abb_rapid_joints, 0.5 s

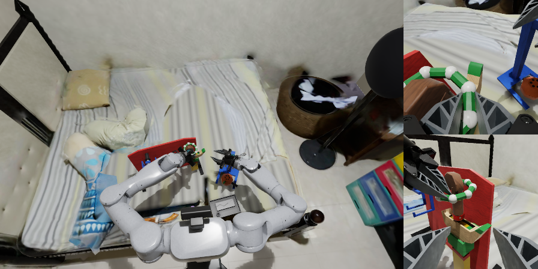R joints -55 -26 31 -92 62 -9 28, 493 -129 366, 56 80 -19, 82 -58 -1, 45. L joints 19 -46 -6 -104 -68 39 7, 510 -3 366, 55 -52 -66, -79 -57 -21, 13. Camera -106 -20 1524, 55 -4 -84, -10 -99 -2
T_ROB_R: MoveAbsJ [-55.2,-26.1,30.7,-92.2,62.2,-8.9,28.0], vmax, fine, tool0;
T_ROB_R: g_MoveTo 45.3;
T_ROB_L: MoveAbsJ [19.0,-45.6,-5.8,-103.8,-67.9,38.8,7.4], vmax, fine, tool0;
T_ROB_L: g_MoveTo 12.9;

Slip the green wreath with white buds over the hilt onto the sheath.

T_ROB_R: g_MoveTo 46.4;
T_ROB_L: MoveAbsJ [22.4,-48.4,-3.1,-100.2,-65.0,34.7,8.0], vmax, fine, tool0;
T_ROB_L: g_MoveTo 0.0;
